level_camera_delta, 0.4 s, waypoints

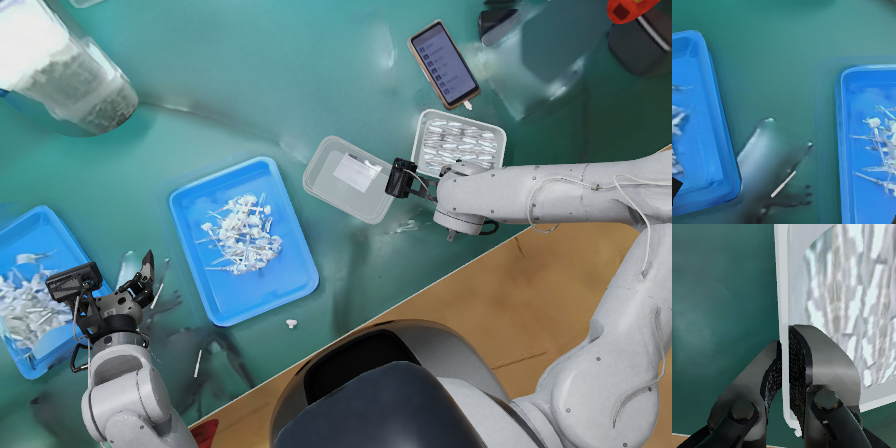R 225 1317 209, 7 96 26, 27 -27 92, 3. L -353 1098 38, -30 55 78, 93 1 36, 121. Camera 1360, 0 100 10, 100 0 0

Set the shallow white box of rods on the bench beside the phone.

R500505500500499500527
